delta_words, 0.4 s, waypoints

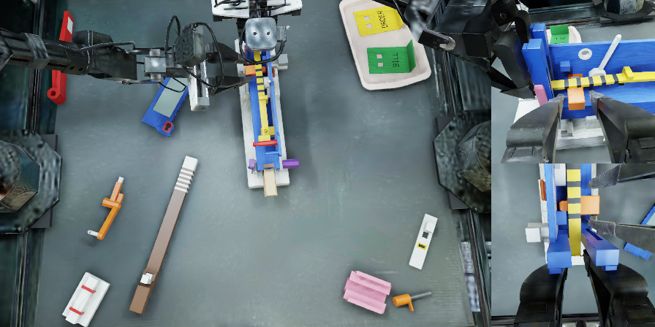R 13 768 432, 0 98 -22, -100 -1 -9, 11. L -6 777 374, 96 26 10, 9 7 -99, 24. Camera 874, -1 97 24, 100 1 0

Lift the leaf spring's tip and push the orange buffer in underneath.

R close 11 L left 1 down 1 tipaway 0 close 24
